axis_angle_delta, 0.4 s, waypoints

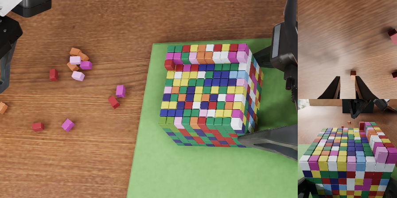R 326 10 28, -2 99 -14, 100 2 0, 81. L 345 316 33, -23 13 -96, -41 -91 -3, 17. Camera 25 -203 698, 37 41 -83, 18 -91 -37

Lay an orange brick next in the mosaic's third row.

right position: 0.0 0.0 0.0; gripper: 7.8
left position: -0.9 -0.2 -1.8; rotation: -0.13 0.98 0.16 3.2; gripper: 1.8
